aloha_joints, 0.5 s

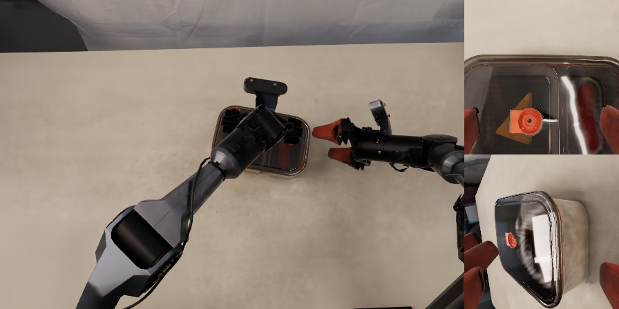R joints -10 117 -60 76 61 -49, 399 -205 106, 35 78 -51, -14 -50 -86, 99. L joints -45 132 -119 16 58 -39, 436 -58 129, 47 -9 -88, -20 -98 0, 98. Camera 62 22 865, 38 -1 -92, -3 -100 0
[-0.782, 2.312, -2.070, 0.282, 1.013, -0.675, 0.99, -0.168, 2.047, -1.040, 1.334, 1.065, -0.860, 1.00]

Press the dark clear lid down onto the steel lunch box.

[-0.790, 2.333, -2.084, 0.281, 1.026, -0.673, 1.00, -0.180, 2.038, -1.041, 1.306, 1.085, -0.861, 1.00]
